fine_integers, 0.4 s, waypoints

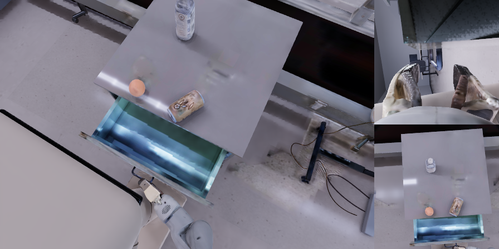R 118 0 -140, 25 95 -19, -5 -18 -98, 49. Camera 192 -141 657, 25 14 -96, 50 -87 0
11778,-19,-13986,-17463,2290,-1822,4879

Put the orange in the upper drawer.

10821,-4841,-11093,-17539,2316,-1879,5640
